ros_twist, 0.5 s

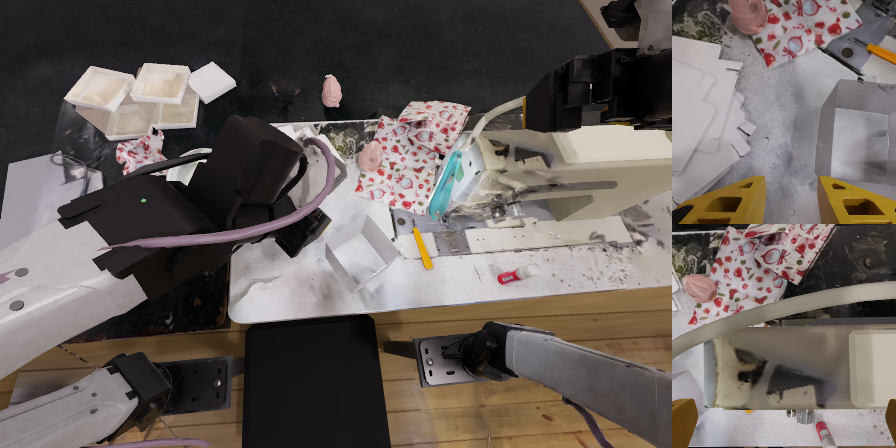R 277 -314 321, 47 0 -88, -1 -100 -1, 94. L 239 6 173, 39 -49 -78, -77 -64 1, 25. Camera 53 3 568, 38 -7 -92, -8 -100 4

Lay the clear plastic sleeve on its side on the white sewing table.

right_twist: {linear: {x: 0.000, y: 0.000, z: 0.000}, angular: {x: 0.00, y: 0.00, z: 0.00}}
right_gripper: {position: 0.094}
left_twist: {linear: {x: -0.002, y: -0.039, z: -0.018}, angular: {x: -0.02, y: -0.03, z: -0.12}}
left_gripper: {position: 0.024}
